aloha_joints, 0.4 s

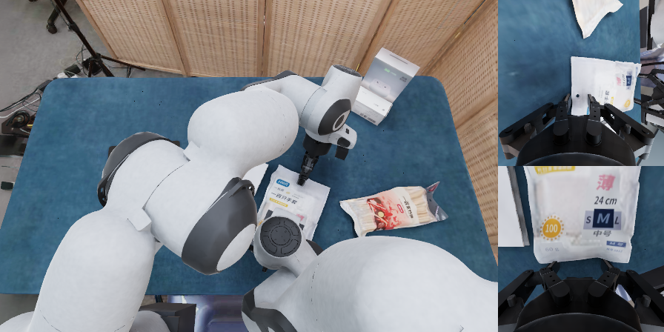R joints 45 2 -3 -174 4 176 16, 216 -64 20, -1 -1 -100, -39 -92 1, 85. L joints -32 52 -11 -79 -1 102 27, 445 -164 31, -45 17 -87, -81 33 48, 36. Camera 146 -12 837, 38 1 -93, 3 -100 0
[-0.551, 0.901, -0.189, -1.378, -0.020, 1.789, 0.475, 0.42, 0.789, 0.036, -0.054, -3.041, 0.074, 3.065, 0.274, 1.00]

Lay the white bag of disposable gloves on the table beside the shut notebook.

[-0.553, 0.922, -0.178, -1.340, -0.004, 1.746, 0.481, 1.00, 0.746, 0.088, -0.023, -3.023, 0.120, 3.104, 0.219, 1.00]
